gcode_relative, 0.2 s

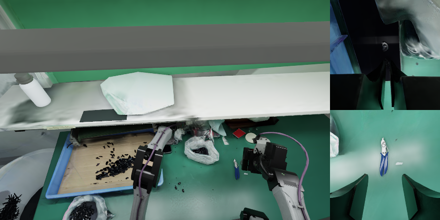R 226 -322 150, 66 -19 -72, -28 -96 0, 57. L 455 40 25, 37 -2 -93, -10 -99 -1, 7. Camera -29 120 866, 67 -9 -73, -14 -99 0

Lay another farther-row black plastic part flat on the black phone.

T1 G91 G1 X0.0 Y0.0 Z0.0 A0.0 B0.0 C0.0 S56.8
T2 G91 G1 X-0.9 Y0.8 Z1.5 A0.2 B0.5 C0.0 S0.0
